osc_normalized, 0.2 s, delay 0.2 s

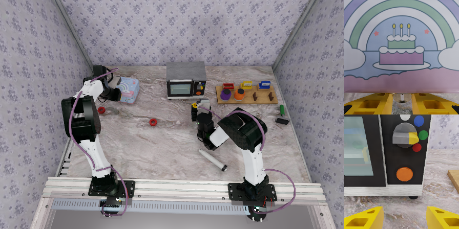R 408 -94 75, 99 4 -14, 5 -100 0, 39. L 458 356 72, 41 -8 -91, -20 -98 0, 17. Camera -167 13 906, 53 4 -85, 3 -100 -2

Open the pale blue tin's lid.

[0.000, 0.000, 0.000, 0.000, 0.000, 0.000, 0.15, 0.017, -0.008, 0.075, 0.001, 0.060, 0.000, 0.94]
